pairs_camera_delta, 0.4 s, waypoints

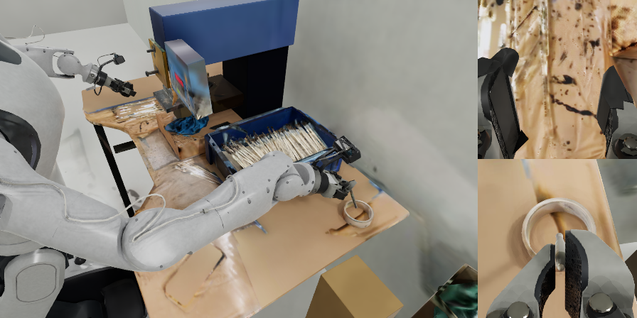R 300 76 808, 84 14 52, 33 62 -71, 5. L -455 -284 1263, 76 30 58, 49 32 -81, 41. Camera 751, 0 -75 -66

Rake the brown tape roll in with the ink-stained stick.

R: position x=+2 y=+17 z=+14 rotation rx=+0.0 ry=-0.1 rz=+0.2 grip=-5 | L: position x=-1 y=-6 z=+20 rotation rx=-0.1 ry=-2.1 rz=+3.7 grip=+1
